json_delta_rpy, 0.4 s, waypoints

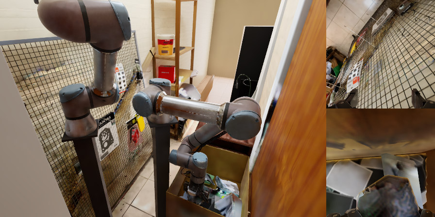R -286 -337 -198, 0 -1 -100, 73 69 -1, 73. L 372 140 625, 50 0 -87, 0 100 0, 87. Camera -841 14 720, 85 -25 -46, -28 -96 0

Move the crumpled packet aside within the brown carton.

{"right": {"position": {"x": -20.0, "y": -23.0, "z": -18.5}, "rotation": {"roll": 0.1, "pitch": -0.1, "yaw": -1.7}, "grip": 0.38}, "left": {"grip": 1.00}}
